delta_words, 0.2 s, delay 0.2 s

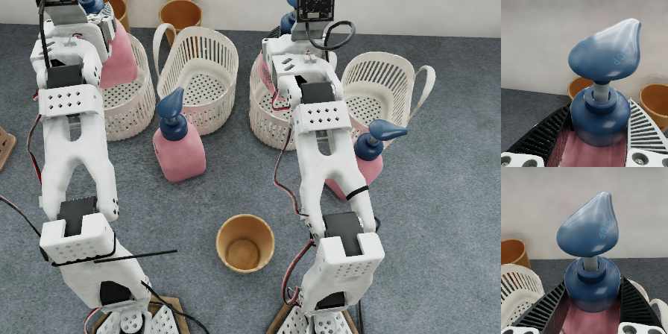R 78 353 368, -10 35 93, 99 -3 12, 35. L -184 348 376, -19 31 93, 98 2 20, 34. Camera 553, 6 90 42, 100 -6 0

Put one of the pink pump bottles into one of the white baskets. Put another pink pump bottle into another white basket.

R right 3 down 37 away 2 tipnear 2 close 11 L left 6 down 47 tipnear 1 close 12
